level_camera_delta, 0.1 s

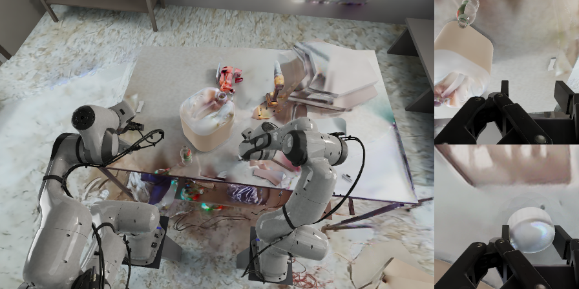R 192 1310 623, -23 97 3, -11 1 -99, 55. L -333 856 535, 7 88 47, -99 -1 16, 60. Camera 1358, 2 88 47, 100 -2 0

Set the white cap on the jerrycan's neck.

R501454493499500502459 L513503521500511499501
